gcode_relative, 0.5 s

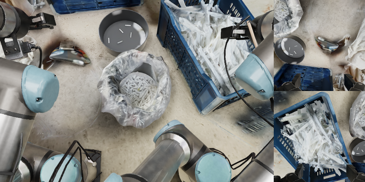R 372 -301 412, 46 1 -89, 1 100 2, 88. L 403 288 414, 47 -2 -88, -17 98 -11, 87. Camera 14 -4 978, 32 0 -95, -1 -100 -1

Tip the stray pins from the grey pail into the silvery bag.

T2 G91 G1 X48.2 Y-20.7 Z-27.3 A-10.7 B2.2 C17.8 S87.2
